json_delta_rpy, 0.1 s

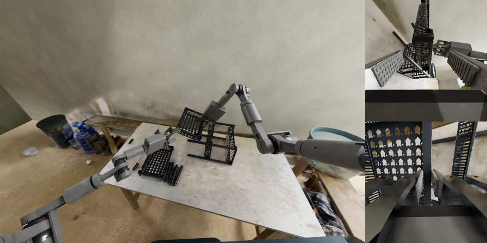R 714 -151 229, 28 35 -89, -25 -87 -42, 15. L 595 22 264, 64 -75 -18, -10 -32 94, 78. Base. Camera 55 -1 748, 81 -2 -59, -3 -100 -2

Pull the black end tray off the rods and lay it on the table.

{"right": {"position": {"x": -11.4, "y": -19.4, "z": 0.8}, "rotation": {"roll": -1.6, "pitch": 0.6, "yaw": -0.4}, "grip": 0.00}, "left": {"position": {"x": -2.4, "y": 3.6, "z": 1.0}}}
